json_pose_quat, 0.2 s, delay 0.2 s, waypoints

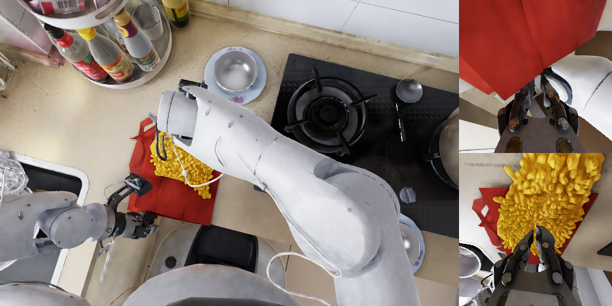R 364 178 43, 2 12 -99, 8 -99 -12, 4. L 116 222 4, 0 -50 -86, -16 -85 50, 6. Camera 230 40 807, 16 4 -99, 24 -97 0
{"right": {"position": [0.364, 0.178, 0.043], "rotation": [0.061, -0.997, -0.038, -0.012], "gripper": 0.004}, "left": {"position": [0.116, 0.222, 0.004], "rotation": [0.259, 0.962, -0.080, 0.022], "gripper": 0.006}}

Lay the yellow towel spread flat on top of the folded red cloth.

{"right": {"position": [0.365, 0.178, 0.036], "rotation": [0.057, -0.998, -0.037, -0.011]}, "left": {"gripper": 0.005}}
